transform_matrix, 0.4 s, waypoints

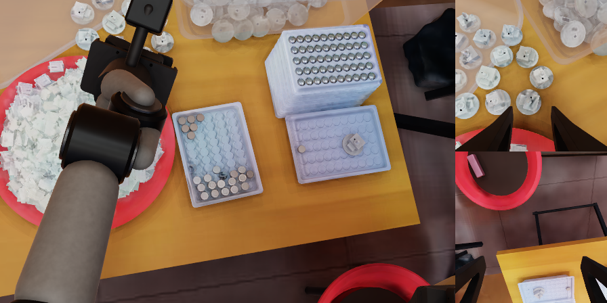R 312 -174 160, 0 4 -100, 1 100 4, 90. L 649 150 53, 65 -23 -72, -34 -94 0, 36. Camera 368 183 710, 22 -21 -95, -4 -98 20
right matrix: -1.000 0.010 0.004 0.312 0.010 0.999 0.035 -0.174 -0.004 0.035 -0.999 0.160; gripper: 0.090
left matrix: 0.678 -0.342 0.651 0.649 -0.250 -0.940 -0.233 0.150 0.692 -0.005 -0.722 0.053; gripper: 0.036

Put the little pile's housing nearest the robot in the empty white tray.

left matrix: 0.658 -0.338 0.672 0.670 -0.245 -0.941 -0.234 0.144 0.712 -0.011 -0.702 0.027; gripper: 0.037
